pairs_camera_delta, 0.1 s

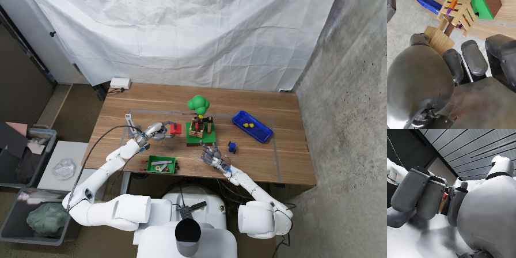R 75 82 1168, -25 -53 -81, 91 17 -39, 60, tips -37 -132 237, -34 -204 238, -7 -141 131, 15 -145 126, 32 -145 125. L -115 15 1247, 88 23 41, 1 -88 48, 41, tips -51 136 239, -50 187 239, -17 134 146, 1 139 144, 16 149 121. Camera 1299, 2 -51 -86

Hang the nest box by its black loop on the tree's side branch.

R: position x=+0 y=+0 z=+0 grip=+3 thumb thumb_x=+0 thumb_y=+0 thumb_z=+0 index index_x=+0 index_y=+0 index_z=+0 middle middle_x=+0 middle_y=+0 middle_z=+0 little little_x=+0 little_y=+0 little_z=+0 | L: position x=-9 y=-31 z=+20 rotation rx=-0.8 ry=-2.1 rz=-0.5 grip=-41 thumb thumb_x=+0 thumb_y=+0 thumb_z=+0 index index_x=+0 index_y=+0 index_z=+0 ring ring_x=+0 ring_y=+0 ring_z=+0
